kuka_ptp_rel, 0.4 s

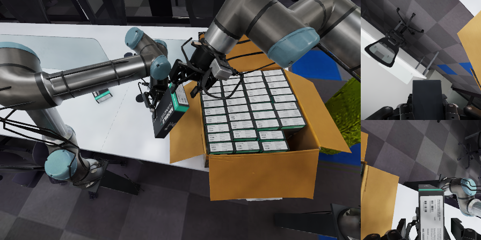R joints 141 -62 47 -90 -58 32, 255 116 466, -27 51 -82, -31 76 57, 71. L joints 41 -69 83 -46 -146 116, 236 218 325, -93 -20 -30, 34 -76 -56, 41. Camera -62 20 879, 46 18 -87, 19 -98 -10

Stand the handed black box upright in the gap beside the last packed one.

R: PTP_REL {A1 0.29, A2 -0.17, A3 0.81, A4 -1.28, A5 -0.34, A6 0.25}
R: GRIP(71.4)
L: GRIP(1.3)
